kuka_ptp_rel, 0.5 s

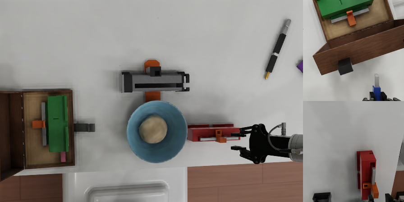R joints 46 60 -4 97 -38 14 81, 205 -176 113, -1 50 -87, -100 -2 0, 25. L joints -18 -60 136 71 -87 -55 103, 240 463 99, 0 1 -100, -96 27 0, 13. Camera 303 205 854, 0 -22 -98, 1 -98 22

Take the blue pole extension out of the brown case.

R: GRIP(26.0)
L: PTP_REL {A1 -0.62, A2 -8.66, A3 0.96, A4 -12.21, A5 0.67, A6 3.41, A7 1.18}
L: GRIP(0.0)
